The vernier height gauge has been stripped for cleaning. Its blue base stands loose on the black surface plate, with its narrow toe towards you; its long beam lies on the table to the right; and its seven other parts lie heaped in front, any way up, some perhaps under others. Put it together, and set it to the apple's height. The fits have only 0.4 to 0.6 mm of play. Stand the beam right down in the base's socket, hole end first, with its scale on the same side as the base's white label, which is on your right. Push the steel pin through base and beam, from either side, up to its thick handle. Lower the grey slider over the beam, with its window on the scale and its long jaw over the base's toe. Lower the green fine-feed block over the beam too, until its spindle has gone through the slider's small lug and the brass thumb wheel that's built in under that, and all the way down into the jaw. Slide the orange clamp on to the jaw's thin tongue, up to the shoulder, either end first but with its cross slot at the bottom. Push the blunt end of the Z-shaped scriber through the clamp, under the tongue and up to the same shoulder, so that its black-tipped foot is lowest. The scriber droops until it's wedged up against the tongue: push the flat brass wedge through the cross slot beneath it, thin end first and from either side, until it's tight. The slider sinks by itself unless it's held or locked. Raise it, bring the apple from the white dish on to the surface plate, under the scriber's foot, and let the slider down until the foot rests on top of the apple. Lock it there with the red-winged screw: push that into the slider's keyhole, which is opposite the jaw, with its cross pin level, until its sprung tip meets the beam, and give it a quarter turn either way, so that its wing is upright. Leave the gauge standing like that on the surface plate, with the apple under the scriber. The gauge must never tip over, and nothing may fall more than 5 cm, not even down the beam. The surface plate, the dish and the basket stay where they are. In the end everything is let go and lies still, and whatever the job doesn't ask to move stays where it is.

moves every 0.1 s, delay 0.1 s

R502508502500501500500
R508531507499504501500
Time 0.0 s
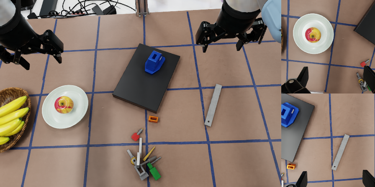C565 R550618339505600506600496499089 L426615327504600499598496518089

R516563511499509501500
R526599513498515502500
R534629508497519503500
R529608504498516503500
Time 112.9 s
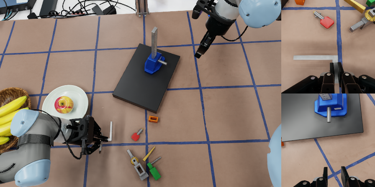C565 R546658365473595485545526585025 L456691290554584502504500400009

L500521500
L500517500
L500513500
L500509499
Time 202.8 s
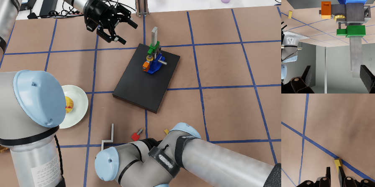C565 R519689287557577529424563483017 L484640373581539456548500588080

R508489493521549530500
R507488493520550529500
R505488493519550528500
R504489494517547526500
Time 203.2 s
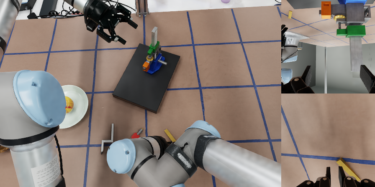C565 R521686285546586521413538530017 L484640373581539456548500588080

R502490495515542523500
R501491496512535519500
R501493497508526514500
R500495498505517509500
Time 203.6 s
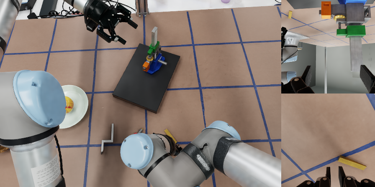C565 R522684284536591518422519559017 L484640373581539456548500588080

R500497499503510505500
R500498500501505502500
hold
hold
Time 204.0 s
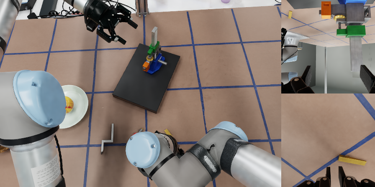C565 R522683283533593517428513568017 L484640373581539456548500588080

hold
hold
R500500501501501501500
R501501501502505503500
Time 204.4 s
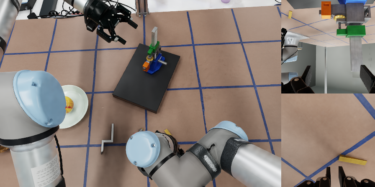C565 R522683283533593517429513569017 L484640373581539456548500588080

R502504501503511506500
R503507500505518510500
R504509500507526513500
R505511500508533517500
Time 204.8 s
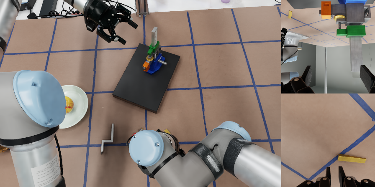C565 R522684284529594516436507576017 L484640373581539456548500588080

R506512501509540520500
R506512502510545523500
R506511502510550525500
R506510503510553527500
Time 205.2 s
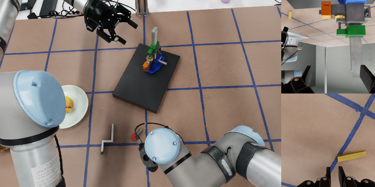C565 R524686284518597516465491593017 L484640373581539456548500588080

R505508503510555528500
R505506503509556529500
R504504503508556529500
R504502503506555530500
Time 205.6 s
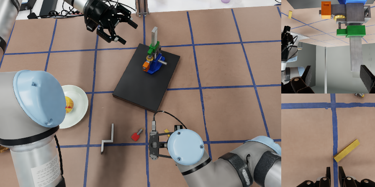C565 R525688285505598518508481598017 L484640373581539456548500588080

R503500503505553529500
R503498503504549528500
R502497502503545526500
R502496501502539524500
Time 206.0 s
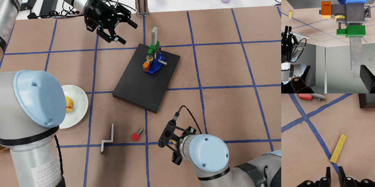C565 R525688286490597524553485583017 L484640373581539456548500588080

R501496501501533521500
R501496500501527517500
R501497500500519512500
R501499499500512508500
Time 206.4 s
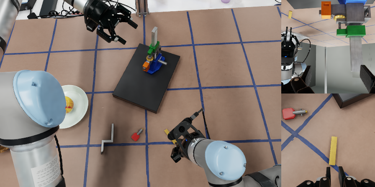C565 R526687287481593530577496564017 L484640373581539456548500588080

R500500499500507504500
R500501499500503502500
hold
hold
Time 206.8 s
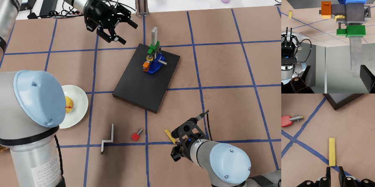C565 R526686287478592532582500557017 L484640373581539456548500588080

R500501498
hold
hold
hold
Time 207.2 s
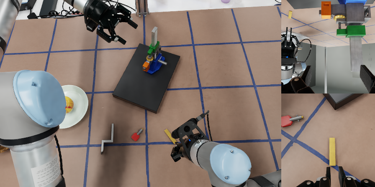C565 R526687287478592532582500557017 L484640373581539456548500588080

hold
hold
R499505502500500500515
R497511504500501500515
R496515506500501500515
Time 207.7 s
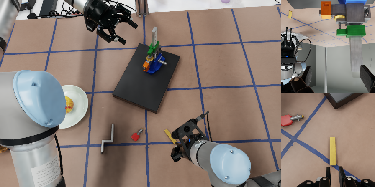C565 R525687287478592531582500557017 L484640373581539456548500588080

R495519507500501500515
R495521508
R495522508
R495523508
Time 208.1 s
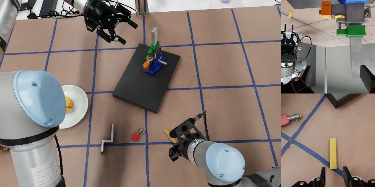C565 R524692288479592531582500557032 L484640373581539456548500588080

R495522508
R496519507
R497514505
R497510504
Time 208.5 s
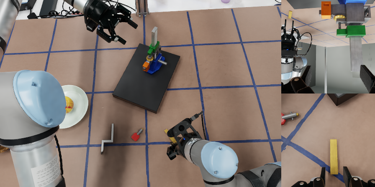C565 R523696290479593531582500557032 L484640373581539456548500588080

R498507504
R498505504
R498504504
R499504504
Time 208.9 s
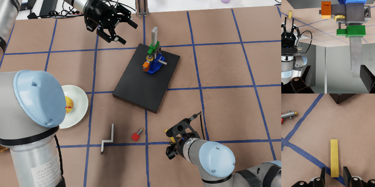C565 R523699290479593531582500557032 L484640373581539456548500588080

R499503503
R499502503
R499501502500500500468
R499500502500500500468
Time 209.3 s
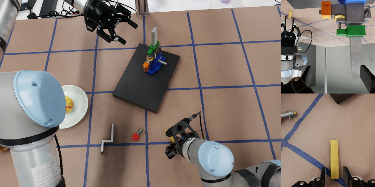C565 R523699291479593531582500557032 L484640373581539456548500588080

R500500502500500500468
hold
R500500501500500500482
R500500501500500500487
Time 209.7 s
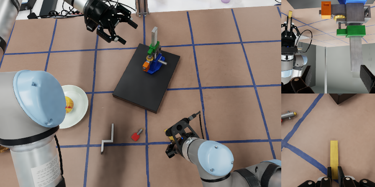C565 R522699291479593531582500557014 L484640373581539456548500588080

R500500500500500500487
R500500500500500500487
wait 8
R500494500
R500488500
R500482500
R500477501
R500475501
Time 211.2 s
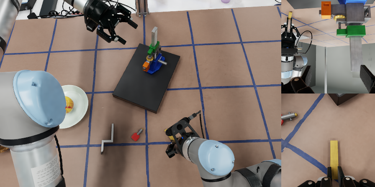C565 R522697291479593531582500557014 L484640373581539456548500588080

R500474501
R500478501
R500484501
R500490501
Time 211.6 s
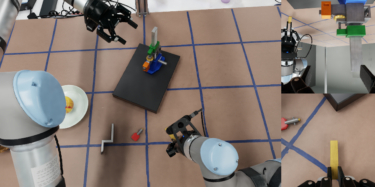C565 R523691291479593531582500557014 L484640373581539456548500588080

R500494501
R500496501
R499498501
hold
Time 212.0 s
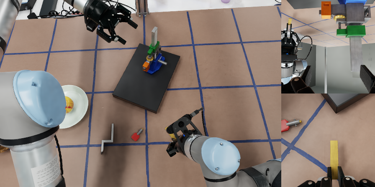C565 R523690291479593531582500557014 L484640373581539456548500588080

hold
hold
hold
hold
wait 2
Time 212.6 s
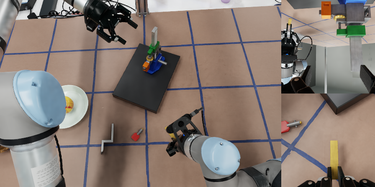C565 R522690291479593531582500557014 L484640373581539456548500588080

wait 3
L500500498501501500500
L500502494505503499500
L500506487510508499500
L501510478517513498500
L501514468524518497500
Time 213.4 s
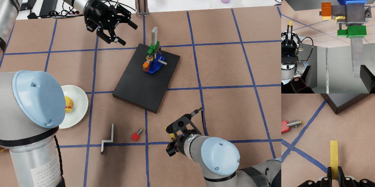C565 R522690291479593531582500557014 L484641372580540455550497587080

L500520459531524496500
L499524451536529495500
L497529445541534495500
L494534439544538494500
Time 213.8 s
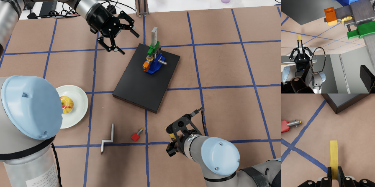C565 R522690291479593531582500557014 L484645363573549452564476573080

L491537435546542494500
L488540432547545494500
L484542430546548495500
L481543430545550495500
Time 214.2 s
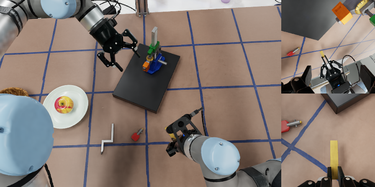C565 R522690291479593531582500557014 L482655346557567452582450528080

L479543430543551496500
L476542432541551497500
L475540436538549499500
L474537440535547500500
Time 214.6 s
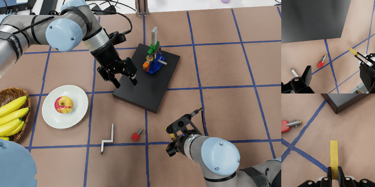C565 R522690291479593531582500557014 L478664331542580457582447480080

L475534445531543501500
L476530451527539502500
L479525458522534502500
L482520466518527502500
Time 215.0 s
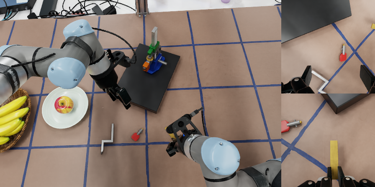C565 R522690291479593531582500557014 L472673316526592469565460435080

L487514476513520502500
L491509485508513501500
L495505491504507501500
L497502495502504500500
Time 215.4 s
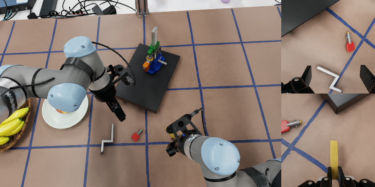C565 R522690291479593531582500557014 L469677311520595475555468423080

L499501497
hold
hold
hold
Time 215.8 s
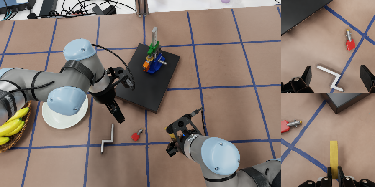C565 R522690291479593531582500557014 L468677310520595475553469421080

hold
L498502496502503501500
L491508485508512502500
L481516470515525504500
L471523455521537507500
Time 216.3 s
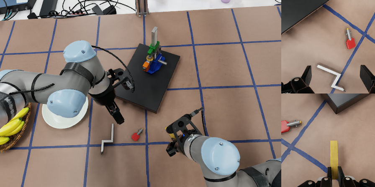C565 R522690291479593531582500557014 L468678309518596477550471418080

L463527445524544509500
L461527444524545511500
L466522453520538510500
L476515467513526507500
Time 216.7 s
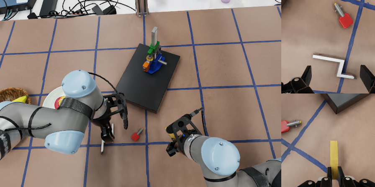C565 R522690291479593531582500557014 L460684297506599491521490403080

L485509480508516505500
L492505490504508503500
L496502495502504501500
L499501498
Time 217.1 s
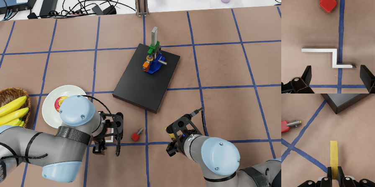C565 R522690291479593531582500557014 L456686291500600500504500400080

hold
hold
hold
hold
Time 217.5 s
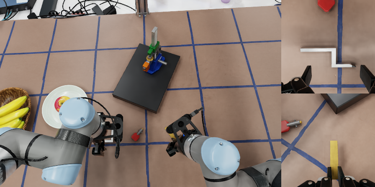C565 R522690291479593531582500557014 L455687290500600500503500400080

hold
L500502500500499500460
L500505500500499500460
L499507500500499500460
L499509500
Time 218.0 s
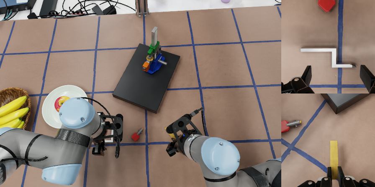C565 R522690291479593531582500557014 L456687290500600500503500400075

L499510499499500500460
L498510499499500500472
L498510499499500500487
L498510499500500500488
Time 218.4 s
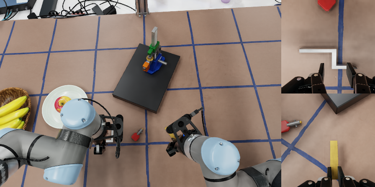C565 R522690291479593531582500557014 L455689290500600500503500400037

L499514500500500500494
L499518500
L500521500
L500523500
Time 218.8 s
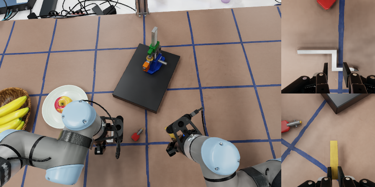C565 R522690291479593531582500557014 L455692290500600500503500400028

L500523499
L500520499
L499516499
L499512499
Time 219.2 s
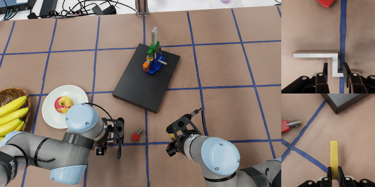C565 R522690291479593531582500557014 L455697290500600500503500400028

L500509500
L500507500
L500506500
L500506500
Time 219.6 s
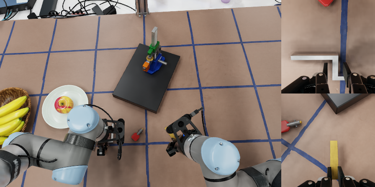C565 R522690291479593531582500557014 L455700290500600500503500400028

L499504499
L499503499
L499502499500500500472
L500501500500500500472
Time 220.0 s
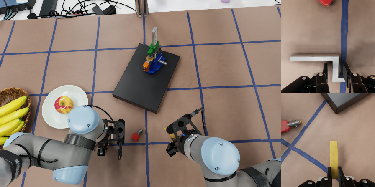C565 R522690291479593531582500557014 L455700290500600500503500400028

L500501500500500500472
hold
L500501500500500500481
L500500500500500500491
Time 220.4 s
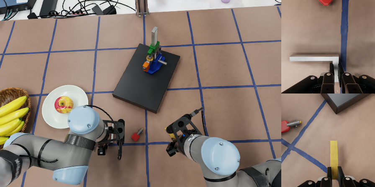C565 R522690291479593531582500557014 L455701290500600500503500400010

L500500500500500500491
L500500499500500500491
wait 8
L500494499
L500488499
L500482499
L500477501
L500475502
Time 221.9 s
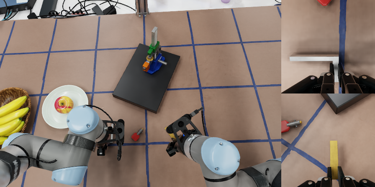C565 R522690291479593531582500557014 L455699290500600500503500400010

L500474502
L500478502
L500483501
L500489501
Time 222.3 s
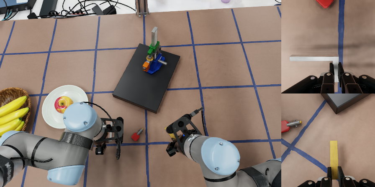C565 R522690291479593531582500557014 L455693290500600500503500400010

L500493501
L500496501
L501497501
L501498501
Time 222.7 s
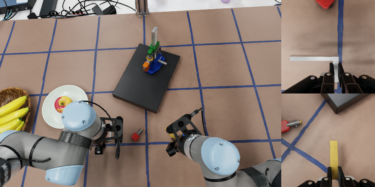C565 R522690291479593531582500557014 L455692290500600500503500400010

L501498501
hold
hold
hold
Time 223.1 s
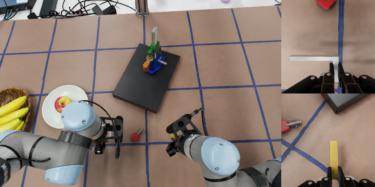C565 R522690291479593531582500557014 L455691290500600500503500400010

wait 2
L501501501498502500491
L503502502494505498491
L508502505487511496491
L512502507480516491491
L517499510474521487491
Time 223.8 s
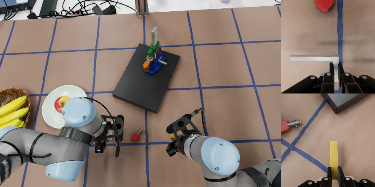C565 R522690291479593531582500557014 L456691290502600496499496400010

L520495513470524481491
L522490515469524476491
L522484518469523472491
L521479520471520470491
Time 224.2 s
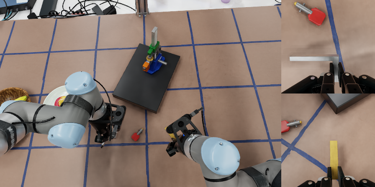C565 R522690291479593531582500557014 L461690294514594468475472407010

L519477521475517470491
L516477520479513472491
L512482516485509478491
L508487511490505485491
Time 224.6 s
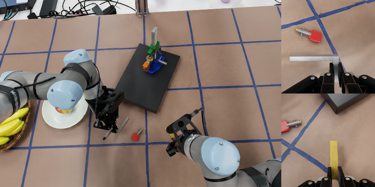C565 R522690291479593531582500557014 L465685298528581449457463418010

L504493507494502491491
L502497504497501496491
L500499502
hold
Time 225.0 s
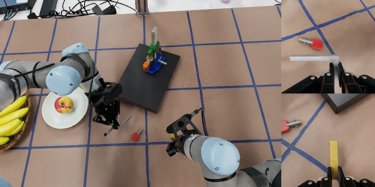C565 R522690291479593531582500557014 L467683300534575443451463421010

hold
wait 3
L501500500499500498491
L505499502497501495491
L510498504494502489491
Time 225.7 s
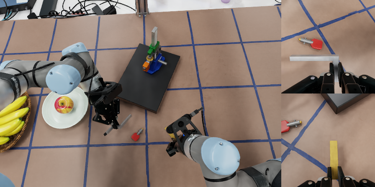C565 R522690291479593531582500557014 L467683300534574442450462422010

L516496508491503482491
L521494513488503474491
L525491521486502467491
L528489529486499462491
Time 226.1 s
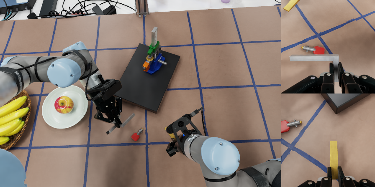C565 R522690291479593531582500557014 L470682302542565437443464426010

L529488539486496458491
L528489548488491457491
L526491557490487457491
L522495563492483459491
